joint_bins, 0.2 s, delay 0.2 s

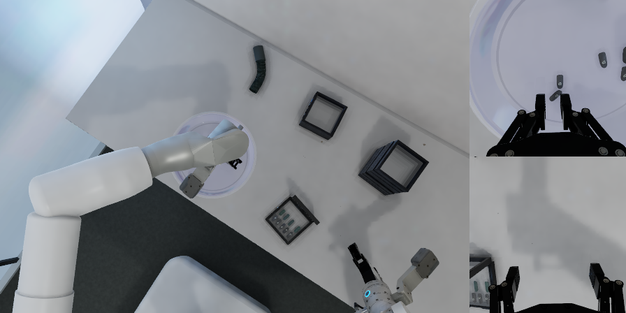R joints 52 54 -54 -105 143 27 -73, 469 -225 98, 36 12 -93, -30 -92 -24, 72. L joints -98 27 119 -64 24 -58 -48, 509 190 47, 0 1 -100, 15 99 1, 16. Camera 397 95 1158, 11 7 -99, 53 -85 0

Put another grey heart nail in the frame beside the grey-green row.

128 128 128 128 128 128 128 255 124 126 141 128 129 133 141 57
